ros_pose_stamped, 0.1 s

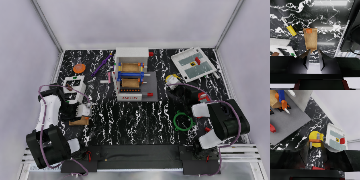R 378 -203 99, 87 41 -28, 49 -69 53, 40. L 171 352 93, 4 -28 -96, -100 -1 -4, 30. Camera -183 11 959, 52 1 -86, 0 -100 -1
right_pose: {position: {x: 0.3779, y: -0.2032, z: 0.0989}, orientation: {x: 0.695, y: 0.393, z: 0.600, w: 0.044}}
right_gripper: {position: 0.0398}
left_pose: {position: {x: 0.1709, y: 0.3516, z: 0.0934}, orientation: {x: 0.702, y: -0.697, z: 0.114, w: 0.088}}
left_gripper: {position: 0.0299}

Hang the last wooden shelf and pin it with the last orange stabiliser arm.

right_pose: {position: {x: 0.3847, y: -0.1777, z: 0.1260}, orientation: {x: 0.582, y: 0.500, z: 0.640, w: 0.049}}
right_gripper: {position: 0.0000}
left_pose: {position: {x: 0.1645, y: 0.3543, z: 0.0909}, orientation: {x: 0.701, y: -0.700, z: 0.099, w: 0.091}}
left_gripper: {position: 0.0292}
